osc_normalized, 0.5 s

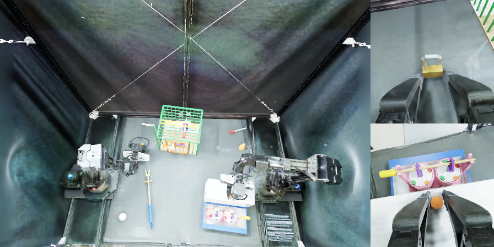R -97 -228 182, -67 17 -72, 24 97 1, 15. L 218 260 16, 86 -13 -50, -16 -99 -1, 28. Camera -216 10 1234, 44 -1 -90, 1 -100 2

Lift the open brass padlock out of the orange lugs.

[0.000, 0.000, 0.000, 0.000, 0.000, 0.000, 0.67, -0.002, -0.002, -0.009, 0.000, 0.000, 0.000, 1.00]
